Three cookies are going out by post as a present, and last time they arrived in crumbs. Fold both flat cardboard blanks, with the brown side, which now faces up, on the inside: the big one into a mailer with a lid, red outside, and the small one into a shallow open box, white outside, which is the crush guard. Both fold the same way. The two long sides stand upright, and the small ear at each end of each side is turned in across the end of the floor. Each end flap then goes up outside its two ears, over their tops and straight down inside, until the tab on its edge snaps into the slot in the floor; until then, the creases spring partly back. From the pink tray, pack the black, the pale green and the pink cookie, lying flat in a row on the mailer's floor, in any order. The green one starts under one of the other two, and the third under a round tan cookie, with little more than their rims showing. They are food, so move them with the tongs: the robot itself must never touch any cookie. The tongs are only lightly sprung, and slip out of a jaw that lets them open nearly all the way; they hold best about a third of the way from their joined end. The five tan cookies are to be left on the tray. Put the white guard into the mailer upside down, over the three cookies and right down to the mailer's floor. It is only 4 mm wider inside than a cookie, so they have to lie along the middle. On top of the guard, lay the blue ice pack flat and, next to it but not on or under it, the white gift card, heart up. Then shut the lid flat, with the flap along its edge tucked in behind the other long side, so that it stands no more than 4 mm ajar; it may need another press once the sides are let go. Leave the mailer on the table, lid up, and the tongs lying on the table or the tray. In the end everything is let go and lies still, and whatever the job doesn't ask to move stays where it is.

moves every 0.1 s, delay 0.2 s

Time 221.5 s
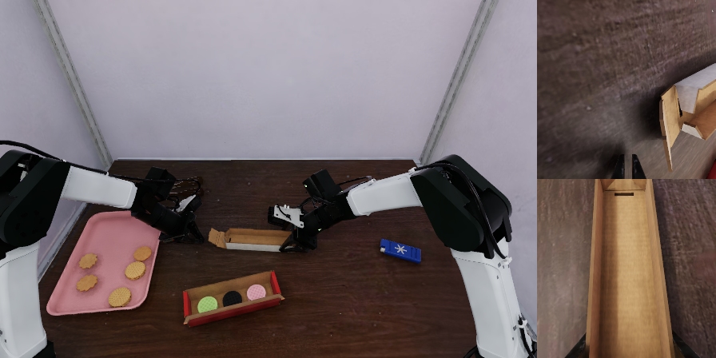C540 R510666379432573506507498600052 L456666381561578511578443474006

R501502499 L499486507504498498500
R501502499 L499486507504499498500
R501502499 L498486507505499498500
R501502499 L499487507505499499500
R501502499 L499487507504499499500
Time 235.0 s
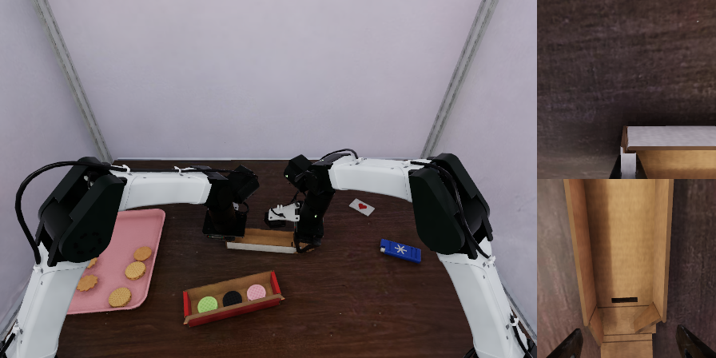C540 R522663378480598503508499600072 L474665382500596527600502493008

R501503499
R501503498499501500480
R501504497499501500480
R501504497499501500469
R500504497499500500481
R500504498499500500473
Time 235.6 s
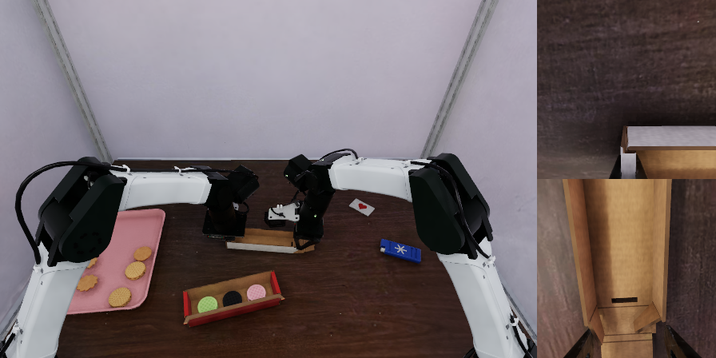C540 R522663378480598503509499600050 L474665382500596527600502493008

R500504499500500499484
R500504499500500499490
R500504499
R503498499500500499510
R506492499500500500510
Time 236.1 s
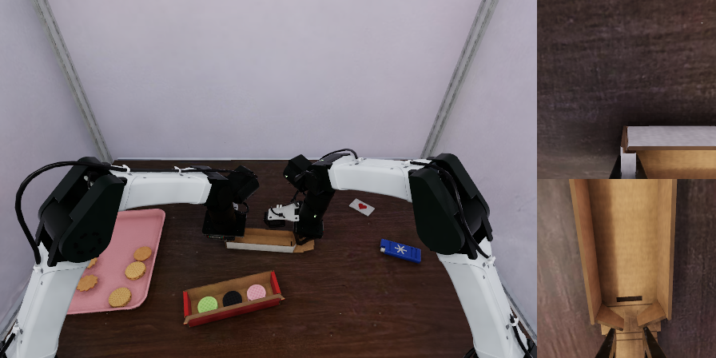C540 R522663378479598502509500600020 L474665382499596527600503494008

R510485499498506501507
R513477499495511503500
R514474498493517505500
R514473498491521508500
R516477499490524509500
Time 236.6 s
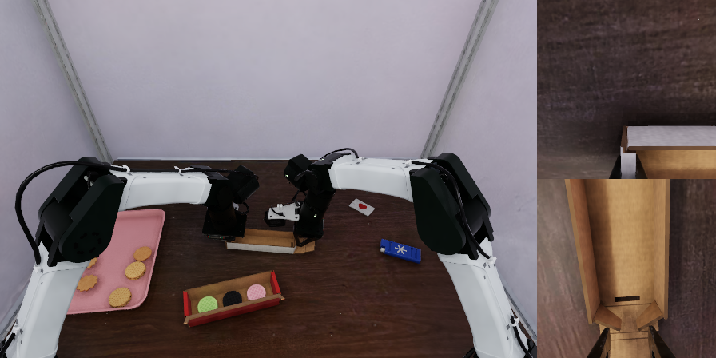C540 R522662377479598501513502599029 L474665382500596527600502493008

R517483497489525509500
R518491493487525509494
R517495493487525509494
R516496495488526510489
R515495497490526510493
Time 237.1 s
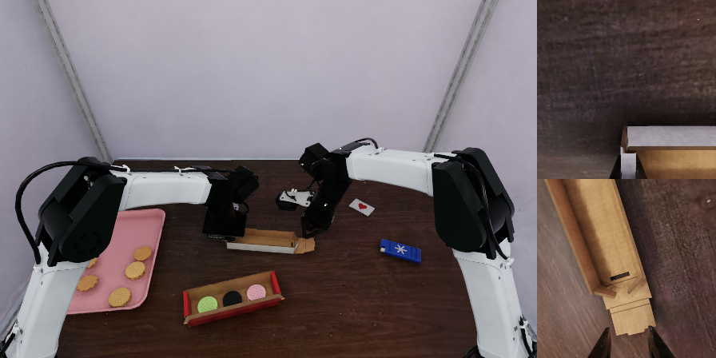C540 R527655378470595499538513591026 L474665382500596527600502493008

R514495498490526510487
R513495499491525511491
R512497500491525511494
R512500500491525511500
R511501501491526511500
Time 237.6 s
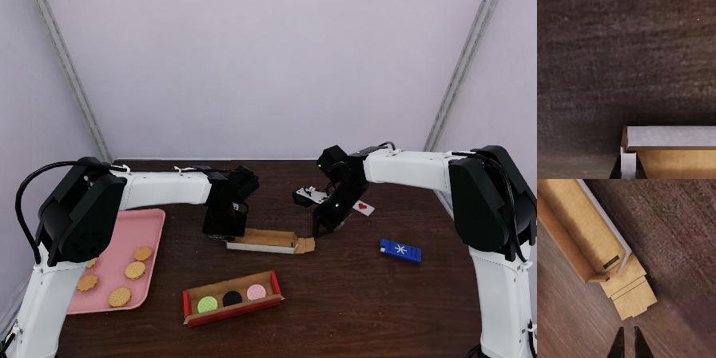C540 R532656376461592497562528574008 L474665382500596527600502493008

R509502501491526511500
R507504502491526512500
R506505503491525512500
R503506504492525512500
R502506504492526512500
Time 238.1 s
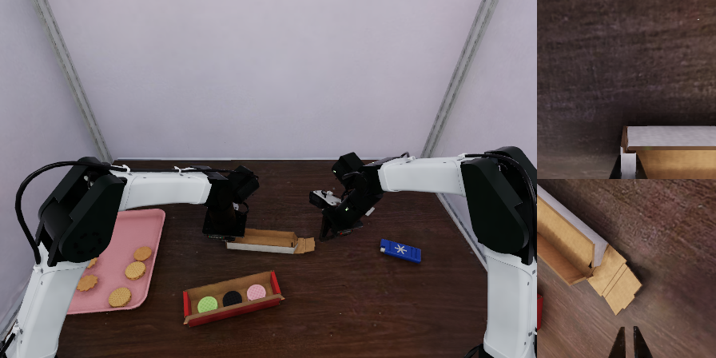C540 R536659375452588500577542548007 L474665382500596527600502493008

R500501504495519509500
R500500505495518509500
R500499507496517509500
R502502504496516508500
R503504503495517508500
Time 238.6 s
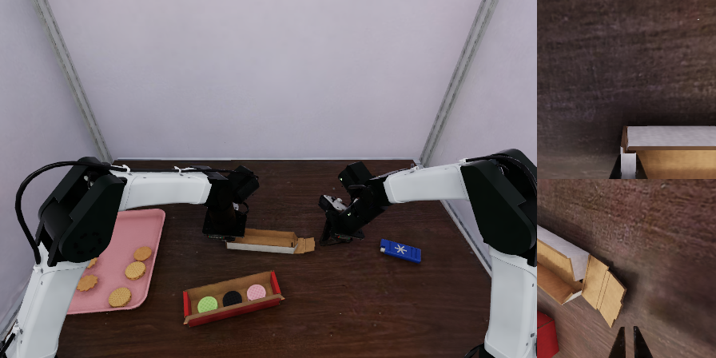C540 R536662375446584505582552524007 L474665382500596527600502492008

R502503504495518508500
R502502504496517508500
R502499504498513507500
R502496505500508505500
R502494504501504504500
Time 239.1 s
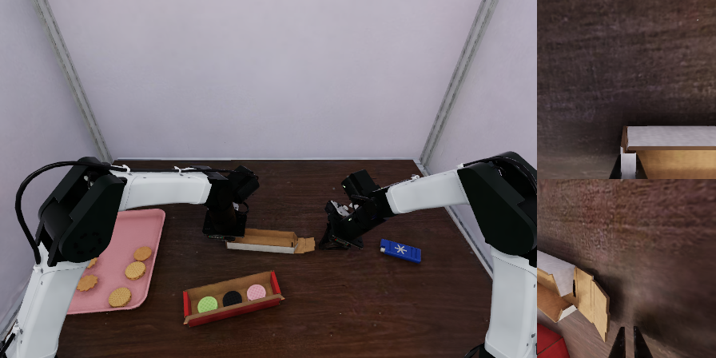C540 R536666375442581510581558504007 L474665382500596527600502493008

R503494503501502503500
R504494502501501502500
R504495502
R504496501
R503498500
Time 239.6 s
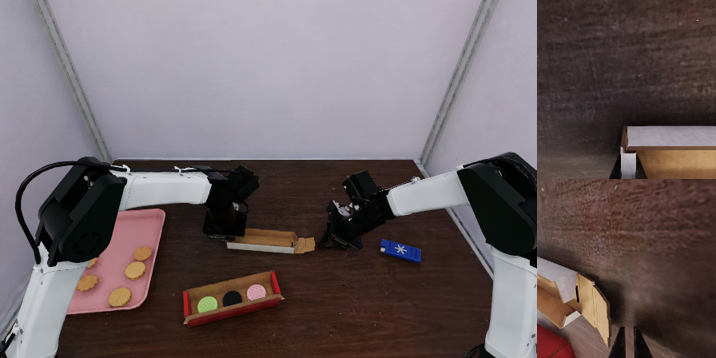C540 R536665376440579512580560499007 L474665382500596527600502493008

R502501498
R501502498
R500502499
hold
hold
